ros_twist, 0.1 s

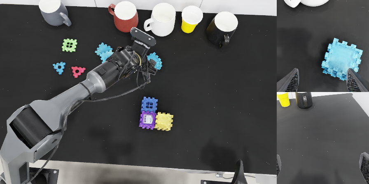R 97 -330 201, 89 -13 -44, -15 -99 -2, 100. L 432 -14 64, 46 -20 -87, -47 -88 -4, 62. Camera 98 -28 798, 28 2 -96, 8 -100 0

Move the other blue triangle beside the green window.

right_twist: {linear: {x: 0.000, y: 0.000, z: 0.000}, angular: {x: 0.00, y: 0.00, z: 0.00}}
right_gripper: {position: 0.100}
left_twist: {linear: {x: -0.016, y: 0.127, z: -0.004}, angular: {x: 0.07, y: -0.12, z: 1.17}}
left_gripper: {position: 0.061}
